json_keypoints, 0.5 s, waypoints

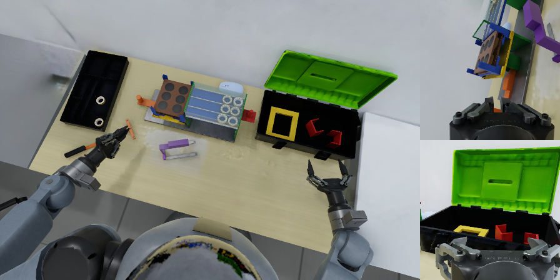R 419 -331 117, 93 27 -26, 28 -96 0, 103. L 345 381 129, 91 -29 -31, -37 -23 -90, 13. Camera 124 8 948, 30 8 -95, 25 -97 0
{"right": {"points": [307.3, -362.6, 147.9, 401.6, -271.4, 116.7, 435.7, -389.8, 116.6]}, "left": {"points": [236.3, 416.2, 165.2, 339.0, 377.6, 113.9, 351.3, 385.0, 143.4]}}

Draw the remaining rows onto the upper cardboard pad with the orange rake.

{"left": {"points": [175.8, 551.1, 199.0, 249.2, 513.4, 110.3, 271.1, 529.6, 127.5]}}
